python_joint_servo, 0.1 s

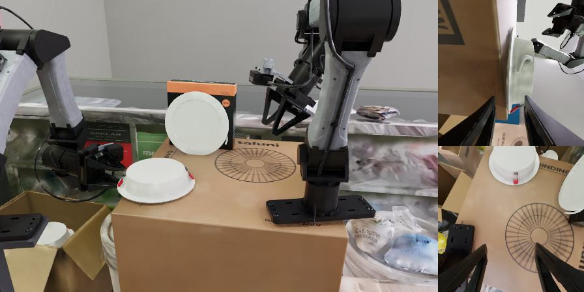R joints -11 68 51 -84 -32 -109, 147 -247 128, -5 55 -83, 100 9 0, 65. L joints -15 137 59 -70 77 57, 177 92 6, -44 -89 -11, -2 -12 99, 39. Camera -573 -47 375, 92 -11 -38, -12 -99 0
right.servo_j([-0.190, 1.185, 0.892, -1.463, -0.563, -1.899])
right.gripper.move(0.065)
left.servo_j([-0.268, 2.389, 1.029, -1.227, 1.352, 1.002])
left.gripper.move(0.039)

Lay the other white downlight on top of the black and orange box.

left.servo_j([-0.302, 2.366, 0.999, -1.099, 1.403, 0.895])
left.gripper.move(0.040)
